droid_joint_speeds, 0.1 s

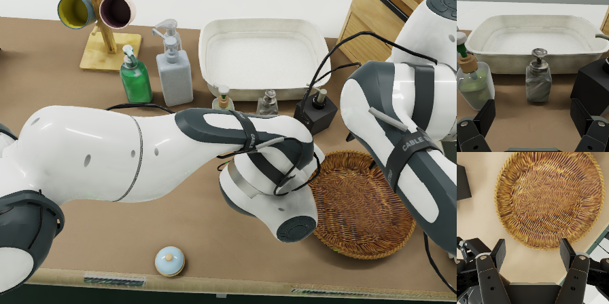R joints -19 -30 29 -134 14 107 63, 397 -271 219, 1 -1 -100, -87 -50 0, 69. L joints -28 25 -36 -112 99 118 -126, 525 -104 102, 90 6 -43, 7 -100 1, 87. Camera -3 1 851, 52 -1 -86, 4 -100 4

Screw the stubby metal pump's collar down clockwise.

[0.00, 0.00, 0.00, 0.00, 0.00, 0.00, 0.00, 0.22, -0.01, -0.12, 0.00, -0.07, -0.08, 0.04, 0.02, 0.00]
